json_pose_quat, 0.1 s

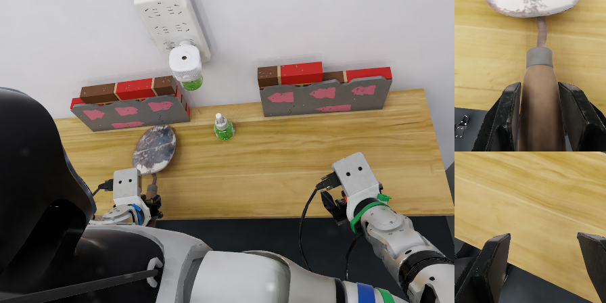R 219 -248 91, 64 35 -68, 47 -88 -1, 55. L 190 139 46, 58 10 -81, 18 -98 1, 31. Camera -17 -189 717, 43 22 -88, 11 -97 -20
{"right": {"position": [0.219, -0.248, 0.091], "rotation": [0.100, -0.889, -0.223, -0.387], "gripper": 0.055}, "left": {"position": [0.190, 0.139, 0.046], "rotation": [0.024, -0.948, -0.090, -0.306], "gripper": 0.031}}

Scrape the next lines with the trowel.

{"right": {"rotation": [0.100, -0.889, -0.223, -0.386], "gripper": 0.056}, "left": {"position": [0.192, 0.098, 0.033], "rotation": [0.051, -0.945, -0.169, -0.275], "gripper": 0.000}}
